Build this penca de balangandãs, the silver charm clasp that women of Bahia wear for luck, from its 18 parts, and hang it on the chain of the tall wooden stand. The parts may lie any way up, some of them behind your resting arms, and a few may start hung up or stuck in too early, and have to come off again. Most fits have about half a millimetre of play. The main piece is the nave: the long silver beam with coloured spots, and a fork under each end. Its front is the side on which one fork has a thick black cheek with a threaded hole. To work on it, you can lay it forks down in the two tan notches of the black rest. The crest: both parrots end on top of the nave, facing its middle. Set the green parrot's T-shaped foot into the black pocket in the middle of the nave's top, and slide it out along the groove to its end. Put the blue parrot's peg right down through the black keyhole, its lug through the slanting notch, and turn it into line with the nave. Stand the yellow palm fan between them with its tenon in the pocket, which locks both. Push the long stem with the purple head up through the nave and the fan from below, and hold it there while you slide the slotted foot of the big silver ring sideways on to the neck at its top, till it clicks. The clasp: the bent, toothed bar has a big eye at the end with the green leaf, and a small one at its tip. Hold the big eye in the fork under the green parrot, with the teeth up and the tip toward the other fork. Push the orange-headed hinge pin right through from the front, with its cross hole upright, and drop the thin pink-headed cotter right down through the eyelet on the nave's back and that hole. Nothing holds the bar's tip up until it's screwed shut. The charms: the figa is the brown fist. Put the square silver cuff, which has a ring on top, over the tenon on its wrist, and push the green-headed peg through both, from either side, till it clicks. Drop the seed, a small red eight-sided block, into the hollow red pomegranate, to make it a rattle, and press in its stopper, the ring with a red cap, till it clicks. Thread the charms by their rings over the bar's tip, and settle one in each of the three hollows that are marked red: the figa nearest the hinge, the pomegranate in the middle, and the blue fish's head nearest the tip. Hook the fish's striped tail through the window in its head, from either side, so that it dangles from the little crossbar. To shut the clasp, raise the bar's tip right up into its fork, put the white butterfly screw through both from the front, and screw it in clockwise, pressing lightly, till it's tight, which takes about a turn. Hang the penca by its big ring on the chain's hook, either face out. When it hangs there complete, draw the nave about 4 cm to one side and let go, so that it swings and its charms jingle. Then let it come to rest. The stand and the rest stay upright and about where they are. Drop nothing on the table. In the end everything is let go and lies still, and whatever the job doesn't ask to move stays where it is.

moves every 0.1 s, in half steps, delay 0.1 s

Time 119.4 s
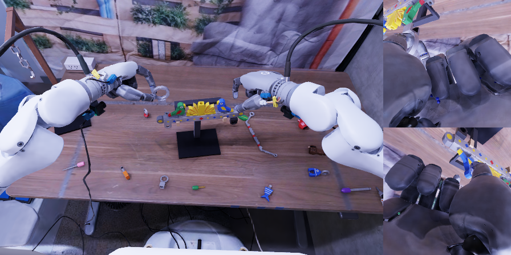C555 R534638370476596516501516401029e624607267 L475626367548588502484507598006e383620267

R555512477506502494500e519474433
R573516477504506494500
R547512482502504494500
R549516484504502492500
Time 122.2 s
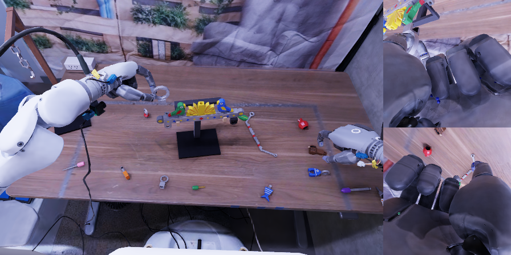C555 R604669346497599516506516402033e621623220 L475626367548588502484507598006e383620267

R547536484496498498500
R563550479492498498500
R539534486
R540534488494500500500
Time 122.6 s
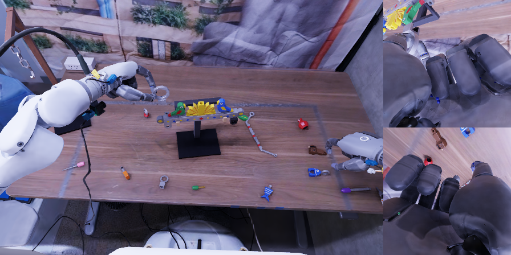C555 R613676343498599513508513401033e622621221 L475626367548588502484507598006e383620267

R543540486496498500500e503504516
R559552481492500500500
R538532490
R536532490496500500500
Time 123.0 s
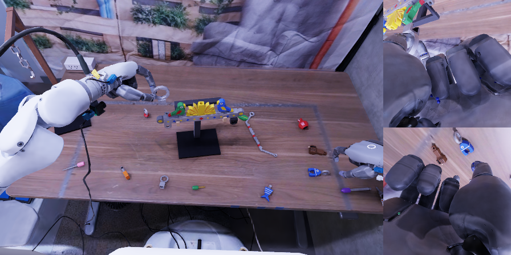C555 R622683340497600509509509401033e622621224 L475626367548588502484507598006e383620267

R541544486496498500500
R555556481492498500500
R536536490494500502500
R536534490494500502500
